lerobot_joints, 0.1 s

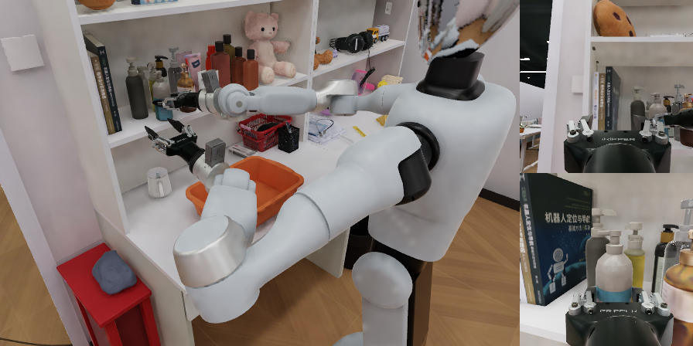R joints 8 85 -44 65 76 -13 46, 819 96 412, 97 18 -16, 18 -98 0, 55. L joints 10 -15 53 -119 -59 -26 -49, 607 261 441, 96 -7 26, -8 -100 0, 68. Camera -159 778 835, 54 -66 -53, -78 -63 0
{"right_j1.pos": 8.0, "right_j2.pos": 85.2, "right_j3.pos": -44.4, "right_j4.pos": 65.2, "right_j5.pos": 76.3, "right_j6.pos": -13.2, "right_j7.pos": 46.1, "right_grip.pos": 54, "left_j1.pos": 9.5, "left_j2.pos": -15.4, "left_j3.pos": 53.3, "left_j4.pos": -119.2, "left_j5.pos": -58.8, "left_j6.pos": -25.8, "left_j7.pos": -49.3, "left_grip.pos": 67}

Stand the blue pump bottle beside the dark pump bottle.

{"right_j1.pos": 7.9, "right_j2.pos": 85.3, "right_j3.pos": -44.6, "right_j4.pos": 65.2, "right_j5.pos": 76.4, "right_j6.pos": -13.6, "right_j7.pos": 46.2, "right_grip.pos": 32, "left_j1.pos": 9.6, "left_j2.pos": -15.5, "left_j3.pos": 53.2, "left_j4.pos": -119.2, "left_j5.pos": -58.8, "left_j6.pos": -25.8, "left_j7.pos": -49.2, "left_grip.pos": 67}
